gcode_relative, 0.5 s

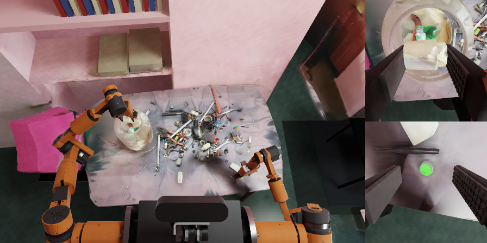R 320 -313 34, 0 0 -100, 37 -93 0, 61. L 520 276 332, 14 0 -99, -1 -100 0, 43. Camera -29 22 1453, 43 0 -90, 0 -100 0

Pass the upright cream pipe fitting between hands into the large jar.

T1 G91 G1 X0.5 Y0.9 Z-16.4 A-0.1 B0.0 C0.3 S45.9
T2 G91 G1 X4.2 Y-0.2 Z-24.8 A0.0 B0.0 C0.0 S38.6
